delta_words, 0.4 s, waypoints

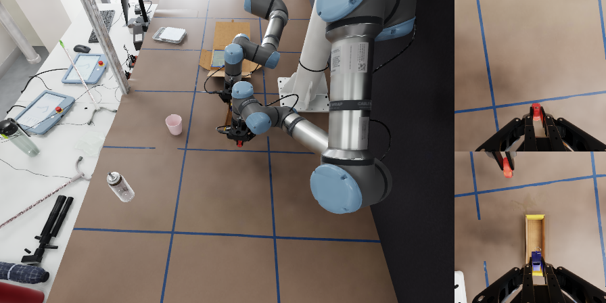R 22 944 935, 0 100 0, -99 0 13, 21. L 53 941 706, 0 100 0, -98 0 18, 20. Camera 1020, 0 82 57, 100 1 0

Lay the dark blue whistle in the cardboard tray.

R right 1 down 15 away 1 tipaway 0 close 21 L down 1 close 20
